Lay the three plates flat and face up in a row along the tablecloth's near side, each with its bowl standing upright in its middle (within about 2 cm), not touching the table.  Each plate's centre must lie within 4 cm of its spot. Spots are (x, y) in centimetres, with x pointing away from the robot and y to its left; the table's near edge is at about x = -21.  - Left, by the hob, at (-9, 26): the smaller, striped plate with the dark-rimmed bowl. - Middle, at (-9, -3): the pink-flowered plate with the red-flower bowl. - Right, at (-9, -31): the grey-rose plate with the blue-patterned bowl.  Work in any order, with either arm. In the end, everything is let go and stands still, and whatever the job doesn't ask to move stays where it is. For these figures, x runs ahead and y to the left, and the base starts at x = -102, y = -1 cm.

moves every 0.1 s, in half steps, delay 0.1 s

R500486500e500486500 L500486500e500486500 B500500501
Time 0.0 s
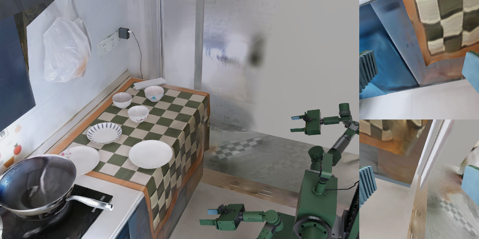C534 R667820706412535533524472593086e772841736 L529819529412536531542528586086e551837453 E500500

R501472497e502470499 L499468496e502470499
R501468497e502464499 L500462496e499464498
R502468499e503462501 L500462496e497462499
R502468499e505460502 L500464496e495460498
R501478497e505470502 L499474496e495472498
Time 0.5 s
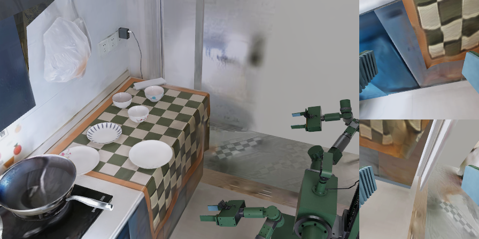C534 R667812706412535533524472593086e771836736 L529811529412536531542528586086e551832453 E500500

R501478497e503470501 L498474494e496472500
R501472497e503464501 L498468494e496466500
R501464497e504458500 L499460496e497458499
R502466499e504460500 L500462496e496458500
R502462499e505456502 L500460496e496458500
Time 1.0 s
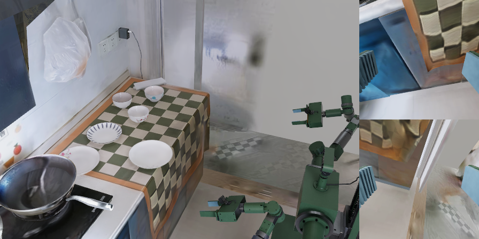C534 R667805706412535533524472593086e771828736 L529804529412536531542529586086e551825453 E500500

R501464497e503458501 L498460494e497458499
R501468497e505458502 L500464496e495460498
R501462497e505456502 L500460496e495456498
R501462497e503456501 L499460496e496458500
R502468499e505458502 L498462494e495460498
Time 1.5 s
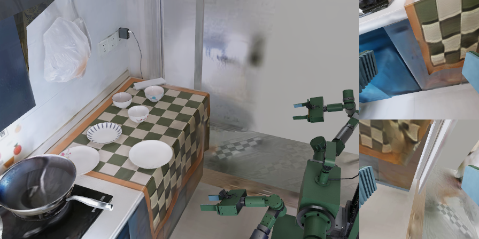C534 R667796706412535533524472593086e771819736 L529795529412536531542528586086e551815453 E500500

R502478499e505470502 L498474494e495472498
R501476497e504470500 L500474496e496472500
R501470497e503464501 L500468496e496464500
R501468497e503458503 L500462494e495458498
R501478497e505470502 L498474494e495470498
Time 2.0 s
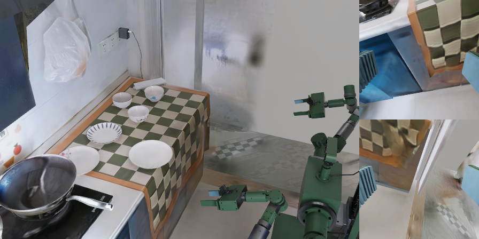C534 R667790706412535533524472593086e771813736 L529788530412536531542529586086e551809453 E500500

R502476499e505470502 L499474496e496470500
R502472499e504464500 L500468496e496464500
R501464497e503458501 L500460496e496458500
R501462497e503458501 L499460496e497460499
R501466497e504460500 L498462494e497462497
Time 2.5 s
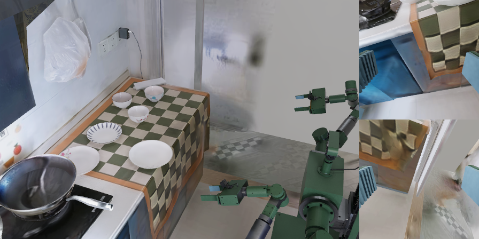C534 R667782706412535533524472593086e771806736 L529782529412536531542528586086e551802453 E500500

R501482497e505472502 L500476494e493472498
R503478497e505468502 L500474496e493470498
R501472497e505462502 L499468496e493462498
R502476499e505470502 L499474496e495470498
R502478499e503472503 L498474494e495472498
